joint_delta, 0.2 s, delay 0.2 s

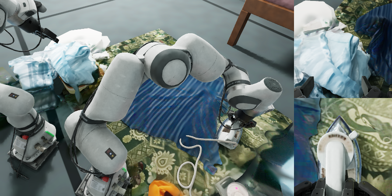R joints -18 42 -36 -98 37 133 -61, 459 -741 98, 10 -2 -99, -20 -98 0, 27. L joints 7 -63 4 -160 -1 127 10, 355 284 410, 49 1 -87, -1 -100 -2, 89. Camera -140 -482 881, 57 26 -78, 41 -91 0

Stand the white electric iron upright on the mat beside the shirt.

R494410513408562566419473
